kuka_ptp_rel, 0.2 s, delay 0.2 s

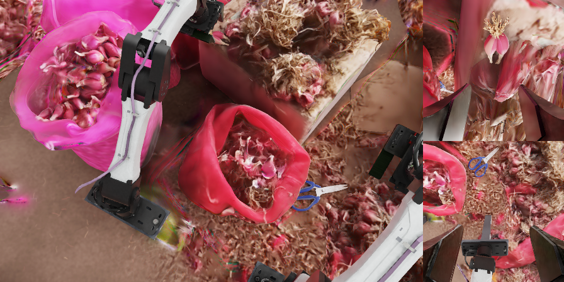R joints -12 85 109 -87 -4 -9, 272 -278 618, 47 -2 -88, -2 -100 1, 87. L joints 8 140 125 -58 1 -87, 545 271 361, 29 2 -96, 95 9 29, 60. Camera -68 -54 1385, 29 16 -94, 48 -88 0

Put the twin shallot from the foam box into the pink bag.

L: PTP_REL {A1 0.00, A2 0.30, A3 0.39, A4 -0.08, A5 0.00, A6 0.00}
L: GRIP(60.6)
